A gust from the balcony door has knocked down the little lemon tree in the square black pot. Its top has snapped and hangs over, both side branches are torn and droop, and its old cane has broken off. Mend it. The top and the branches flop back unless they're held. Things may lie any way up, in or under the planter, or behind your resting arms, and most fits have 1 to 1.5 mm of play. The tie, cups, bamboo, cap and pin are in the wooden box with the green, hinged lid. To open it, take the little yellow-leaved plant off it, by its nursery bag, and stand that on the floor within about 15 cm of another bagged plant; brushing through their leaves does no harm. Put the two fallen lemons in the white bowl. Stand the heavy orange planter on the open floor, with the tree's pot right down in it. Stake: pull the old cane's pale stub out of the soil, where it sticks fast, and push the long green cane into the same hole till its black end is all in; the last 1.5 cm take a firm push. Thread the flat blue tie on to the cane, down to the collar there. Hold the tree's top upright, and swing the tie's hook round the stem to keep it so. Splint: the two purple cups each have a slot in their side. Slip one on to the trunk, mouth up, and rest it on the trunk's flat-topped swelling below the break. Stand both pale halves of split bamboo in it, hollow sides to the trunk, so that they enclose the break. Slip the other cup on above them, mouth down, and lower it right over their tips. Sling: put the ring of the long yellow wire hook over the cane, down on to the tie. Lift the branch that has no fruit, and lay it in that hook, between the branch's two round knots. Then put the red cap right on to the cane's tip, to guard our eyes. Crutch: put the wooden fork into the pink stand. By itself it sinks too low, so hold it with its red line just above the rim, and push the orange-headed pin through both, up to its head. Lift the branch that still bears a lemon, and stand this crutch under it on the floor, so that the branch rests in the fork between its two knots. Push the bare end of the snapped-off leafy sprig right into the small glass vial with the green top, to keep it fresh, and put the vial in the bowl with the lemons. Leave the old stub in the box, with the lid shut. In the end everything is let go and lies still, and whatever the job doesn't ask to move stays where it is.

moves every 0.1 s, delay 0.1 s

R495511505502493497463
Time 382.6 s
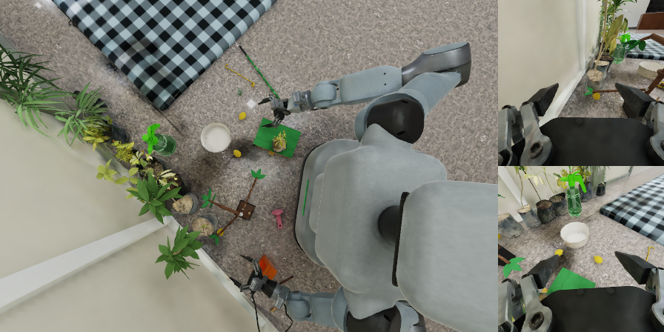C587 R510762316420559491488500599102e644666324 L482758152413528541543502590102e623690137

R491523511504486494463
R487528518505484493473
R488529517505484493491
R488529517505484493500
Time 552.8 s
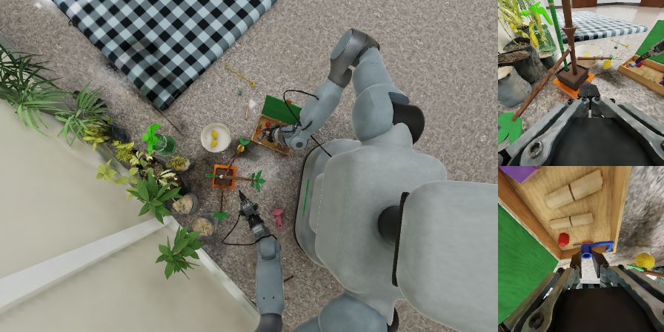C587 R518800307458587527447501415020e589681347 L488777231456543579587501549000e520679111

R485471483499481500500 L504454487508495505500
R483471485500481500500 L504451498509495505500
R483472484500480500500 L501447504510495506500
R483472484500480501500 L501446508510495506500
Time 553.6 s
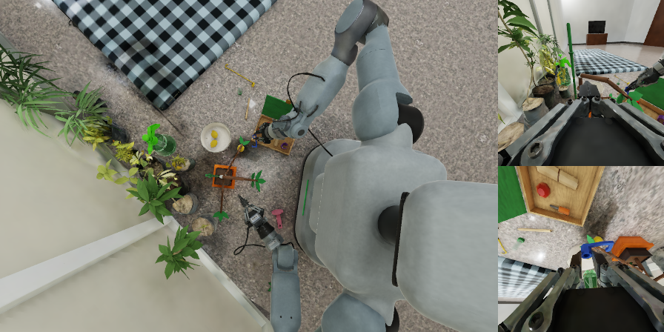C587 R505778294451587500501501400020e586663357 L489737231439513578579502562000e527672102

R481471487500481501500 L497463539507497504500
R481471487500481501500 L496466543507497503500
R481470486500481501500 L495468544506497503500
R481471488501480501500 L498481526504499502500
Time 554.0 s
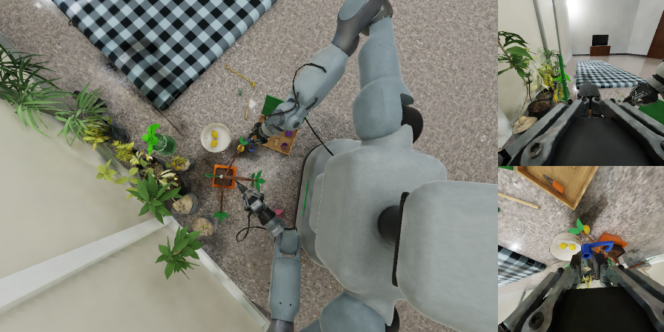C587 R499767288453587485530500404020e585656359 L487723246434503575575500566000e524680109

R480470487500480501500 L500493508
R480470488500481501500
R480471489500481501500
R481472490500481501500
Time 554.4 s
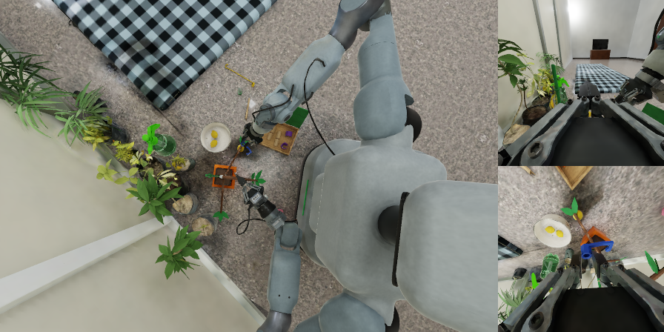C587 R493756281460587471557499418020e582653360 L487720251434500575575499566000e522683113

R480472490501482502500
R479471489501482501500
R480471487500481501500
R478471489500481502500
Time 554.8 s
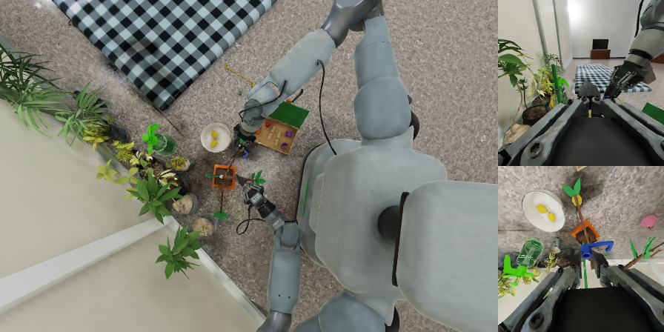C587 R487745276469587461578499437020e577653360 L487720251434500575575499566000e522684113

R481473489500481501500
R481473488500482500500
R481473489500481500500
R480472489500481501500
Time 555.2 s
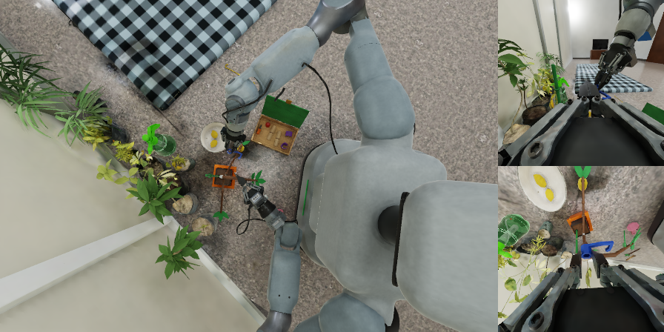C587 R480734270482587454593499463020e565653358 L487720251434500575575499566000e522684113

R480473489501482501500e462485493
R481473488501481501500e460481492
R482474490501481501500
R481474491501481501500
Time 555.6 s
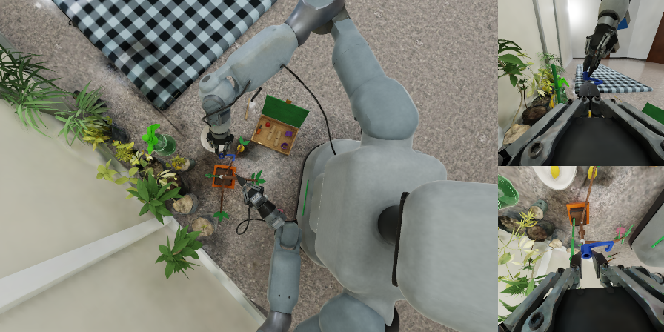C587 R474723264496587450600500491020e550649355 L487720251434500575575499566000e522684113

R481474490500481500500
R480473489500482500500e460474482
R480474489501482501500e461469480
R481474491502481501500
